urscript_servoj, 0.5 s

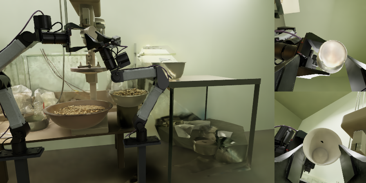R joints 88 60 55 73 -3 -46, 23 -67 598, -5 38 93, 67 -67 31, 63. L joints -88 75 114 -37 -25 -89, 49 -25 582, 45 -89 4, -2 4 100, 86. Camera -976 -91 474, 96 -20 -18, -21 -98 -1
servoj([1.5352, 1.0517, 0.9538, 1.2820, -0.0554, -0.7991]) # right
rq_move(70) # right
servoj([-1.5413, 1.3114, 1.9979, -0.6443, -0.4332, -1.5532]) # left
rq_move(2) # left

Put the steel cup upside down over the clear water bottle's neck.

rq_move(188) # right
servoj([-1.4873, 1.3741, 2.0629, -0.6015, -0.3680, -1.5510]) # left
rq_move(0) # left
